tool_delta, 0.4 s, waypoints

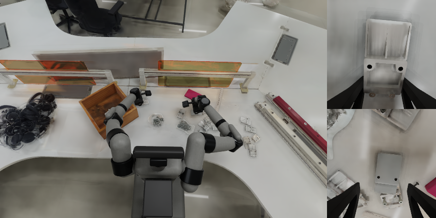R 262 1151 630, 0 100 0, -8 0 100, 61. L -168 1212 720, 9 100 3, 33 -1 -94, 46. Camera 1229, 2 88 48, 100 -2 0

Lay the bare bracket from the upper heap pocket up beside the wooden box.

R499502509500500504501 L500500500500500500515
